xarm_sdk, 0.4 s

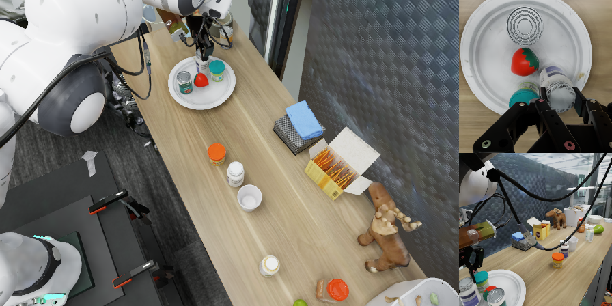R 610 400 82, -2 -2 -100, -1 100 -2, 39. Camera 376 -274 813, 19 40 -90, 90 -44 0
arm.set_servo_cartesian([610.5, 400.4, 81.8, -179.1, -1.4, -179.7])
arm.set_gripper_position(376)

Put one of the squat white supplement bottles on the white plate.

arm.set_servo_cartesian([610.5, 400.5, 81.0, -179.7, 0.1, -180.1])
arm.set_gripper_position(622)
